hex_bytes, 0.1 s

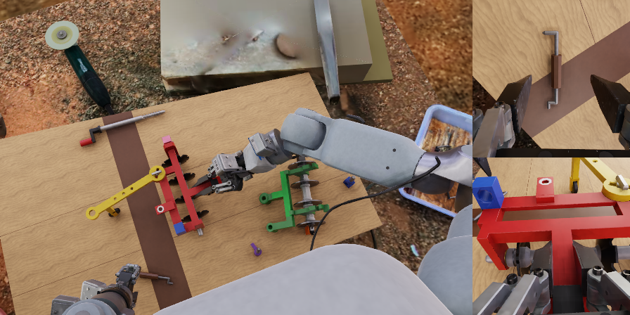R -96 1009 255, -81 50 -31, -35 0 94, 18. L -223 1025 52, 4 95 31, 13 -31 94, 56. Camera 1213, 0 95 32, 100 0 0

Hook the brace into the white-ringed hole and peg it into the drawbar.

800800800800800800FFF7FD8008607EF7ED7FEB4C
